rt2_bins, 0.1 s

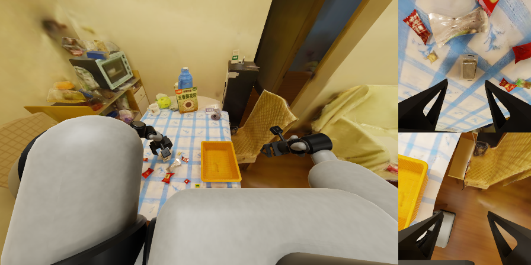R 429 -331 147, 48 13 -87, 25 -97 0, 89. L 471 287 67, 0 0 -100, -55 83 0, 74. Base. Camera 66 61 661, 69 0 -72, 0 -100 0

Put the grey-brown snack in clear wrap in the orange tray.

0 128 128 128 128 128 128 2 129 128 128 128 128 128 42 128 128 128
